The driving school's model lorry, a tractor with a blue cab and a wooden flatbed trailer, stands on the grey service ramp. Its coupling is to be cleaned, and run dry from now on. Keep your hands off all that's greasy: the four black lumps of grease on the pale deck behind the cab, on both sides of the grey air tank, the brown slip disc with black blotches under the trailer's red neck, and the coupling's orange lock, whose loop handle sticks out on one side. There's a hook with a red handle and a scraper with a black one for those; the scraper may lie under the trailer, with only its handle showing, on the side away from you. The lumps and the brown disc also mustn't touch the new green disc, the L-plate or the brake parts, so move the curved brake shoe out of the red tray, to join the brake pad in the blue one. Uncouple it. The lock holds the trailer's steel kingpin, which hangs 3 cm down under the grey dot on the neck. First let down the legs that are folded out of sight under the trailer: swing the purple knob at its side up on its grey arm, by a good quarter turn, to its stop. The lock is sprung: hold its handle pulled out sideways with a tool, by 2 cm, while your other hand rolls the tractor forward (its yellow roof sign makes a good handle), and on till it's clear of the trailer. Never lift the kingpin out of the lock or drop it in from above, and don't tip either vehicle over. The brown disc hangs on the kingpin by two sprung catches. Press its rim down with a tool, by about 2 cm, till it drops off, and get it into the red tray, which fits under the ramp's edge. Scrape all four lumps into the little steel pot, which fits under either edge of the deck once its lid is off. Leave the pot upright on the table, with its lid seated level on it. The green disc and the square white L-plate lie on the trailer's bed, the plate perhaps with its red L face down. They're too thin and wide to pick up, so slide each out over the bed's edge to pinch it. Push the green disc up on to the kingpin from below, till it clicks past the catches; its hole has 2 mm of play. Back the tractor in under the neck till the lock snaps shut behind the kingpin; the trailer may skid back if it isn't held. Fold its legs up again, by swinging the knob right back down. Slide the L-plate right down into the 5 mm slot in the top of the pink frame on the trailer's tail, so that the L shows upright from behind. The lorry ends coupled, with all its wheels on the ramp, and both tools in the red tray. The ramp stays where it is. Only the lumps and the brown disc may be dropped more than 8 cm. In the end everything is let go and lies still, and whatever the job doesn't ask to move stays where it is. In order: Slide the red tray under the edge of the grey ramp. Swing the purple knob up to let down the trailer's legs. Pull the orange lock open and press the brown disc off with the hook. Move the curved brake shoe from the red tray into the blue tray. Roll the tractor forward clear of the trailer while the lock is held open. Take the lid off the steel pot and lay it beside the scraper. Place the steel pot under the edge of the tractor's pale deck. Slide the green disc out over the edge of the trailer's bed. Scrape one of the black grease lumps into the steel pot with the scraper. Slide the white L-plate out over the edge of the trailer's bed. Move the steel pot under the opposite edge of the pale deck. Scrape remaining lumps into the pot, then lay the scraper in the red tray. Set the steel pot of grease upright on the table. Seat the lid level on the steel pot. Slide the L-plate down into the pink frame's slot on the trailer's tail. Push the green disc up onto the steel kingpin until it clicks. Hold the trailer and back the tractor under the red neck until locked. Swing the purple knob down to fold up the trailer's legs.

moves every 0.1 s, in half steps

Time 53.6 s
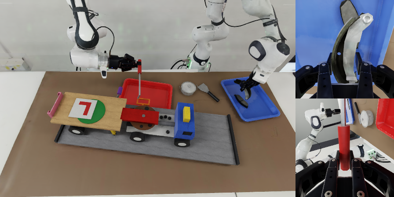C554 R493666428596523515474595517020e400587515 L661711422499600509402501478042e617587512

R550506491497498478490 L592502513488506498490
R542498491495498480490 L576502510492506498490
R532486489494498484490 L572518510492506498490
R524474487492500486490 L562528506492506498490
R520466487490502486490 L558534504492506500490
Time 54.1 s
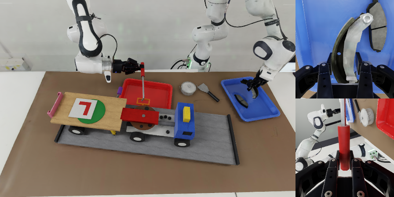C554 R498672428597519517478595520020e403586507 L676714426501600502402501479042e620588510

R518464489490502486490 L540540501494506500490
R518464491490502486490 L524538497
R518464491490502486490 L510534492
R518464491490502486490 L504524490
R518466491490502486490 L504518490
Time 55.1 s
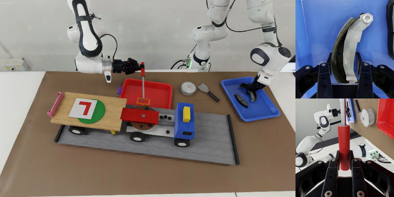C554 R498671428597519517478595520020e403586507 L679725427502600501402502480042e622589501

R516466490490502488490 L500506488
R516466490490502488490 L500500488
R516466490490502488490 L500496488
R516466490490502488490 L500496488
R514472494492500490490 L500496488
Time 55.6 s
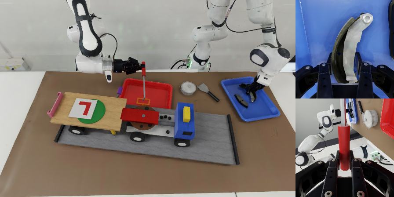C554 R499669427597516516481597518020e403586507 L679726427501600501402502480042e622589500

R508480496494500492490 L500496488
R502488498 L502496490
R498494498 L502496492
R498496498 L502496494
R498496498 L504496494
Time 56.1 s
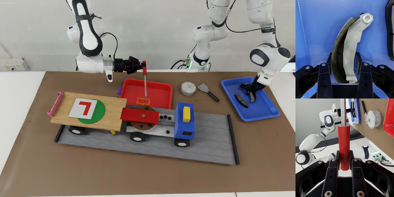C554 R500668427598515516483597516020e403586507 L679726426500600500402500481042e622589500

R498496498 L504496494
R498496498 L504496494
R498496498 L504496494
L504496494
L504496494
L504498496
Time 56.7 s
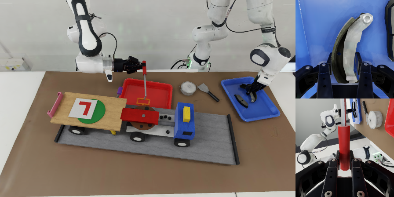C554 R500667427598514516484597516020e403586507 L679726426500600499402500481042e622589500

hold
hold
hold
hold
L500500500502500500520
L500500500502500500520
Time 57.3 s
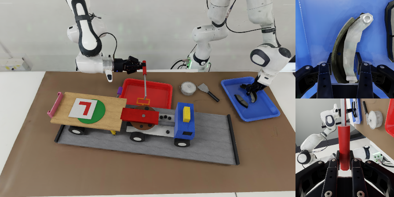C554 R500667427598514516484597516020e403586507 L680726425501600499402501482045e622589500

L500498502502500500520
L500500504502498502514
L498478508
L496454510
L492422508
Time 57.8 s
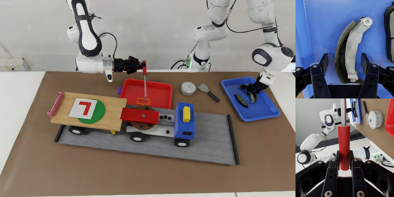C554 R500667427598514516484597516020e403586507 L681724424500600499402500481062e622589500

L486398508
L454382493502500502500
L428378482502500502500
L403386467504500502500
L391396461506502502500
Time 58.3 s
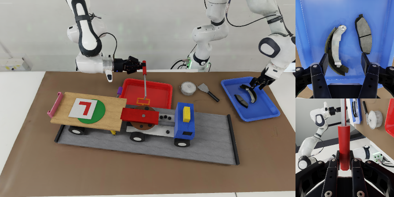C554 R500667427598514516484597516020e403586507 L671703417496600499401496484062e618587511

L397418463506500502500
L409436467506500502500
L419448472506498502500
L440464484504496502500
L440464484504496504500
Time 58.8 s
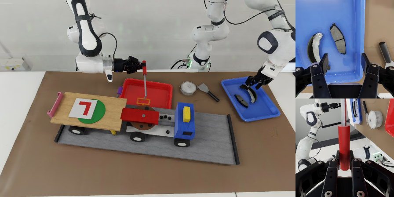C554 R500667427598514516484597516020e403586507 L656691408495600501401495488062e616587513

L434462482504496504500
L427456476504498504500
L438464482
L439466480
L437468478504496502500
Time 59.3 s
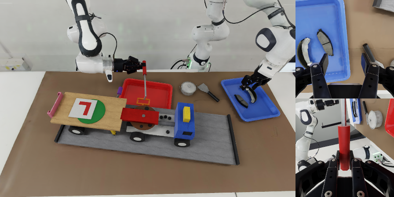C554 R500667427598514516484597516020e403586507 L644684401493600501401493491062e615587512

L429464474504496502500
L443472480504496502500
L443474476506496502500
L439476472506496502500
L433472466506496500500
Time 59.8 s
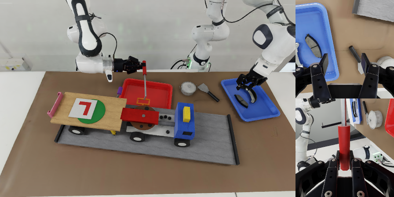C554 R500667427598514516484597516020e403586507 L632678395490600501401491494062e614587511

L445480472506496500500
L443480470504496500500
L441478468504496500500
L433474464504496500500
L447480474504496498500
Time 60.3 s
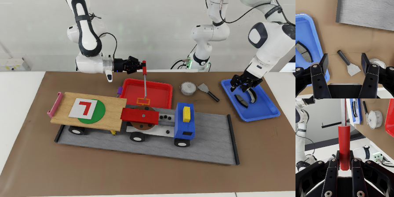C554 R500667427598514516484597516020e403586507 L619672388490599500401490497062e613587507

L443480470504496498500
L439480468
L431478464504496500500
L447482472
L445484470504496498500
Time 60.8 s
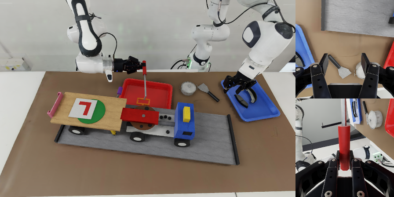C554 R500667427598514516484597516020e403586507 L608668382489599499401489499062e612588502

L441482468502496498500
L431478464502496498500
L445484472
L443484470502496496500
L441484466500496496500
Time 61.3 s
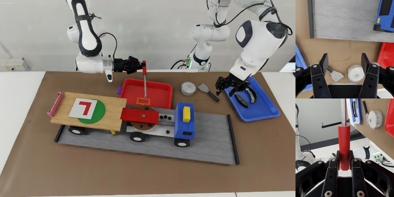C554 R500667427598514516484597516020e403586507 L594664375489599497401489503062e610589496

L431482462500496496500
L447486470500494494500
L445488468500496494500
L443488464498496492500
L437486460498496492500
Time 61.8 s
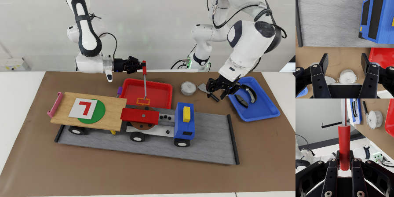C554 R500667427598514516484597516020e403586507 L580661368488599495401488506062e608590490

L453490467498494490500
L451492465496496488500
L451492463496496486500
L441490456494496486500
L455492463494496486500
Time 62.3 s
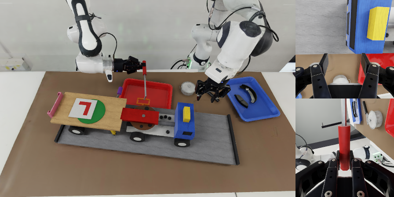C554 R500667427598514516484597516020e403586507 L567659362489599492401489509062e605593484

L451494461492496486500
L453496461492496486500
L453496461490496486500
L457496461490494486500
L471496467492494486500
